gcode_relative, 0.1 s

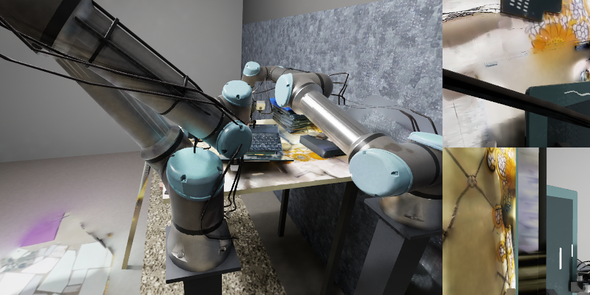R 583 -1 87, -88 20 -42, -41 9 91, 24. L 293 142 64, 46 -10 -88, 86 -20 47, 50. Camera -443 336 462, 89 -18 -41, -20 -98 0

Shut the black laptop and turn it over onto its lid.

T1 G91 G1 X0.0 Y0.0 Z0.0 A0.0 B0.0 C0.0 S0.0
T2 G91 G1 X4.9 Y-1.2 Z-0.9 A0.0 B0.0 C0.0 S50.6
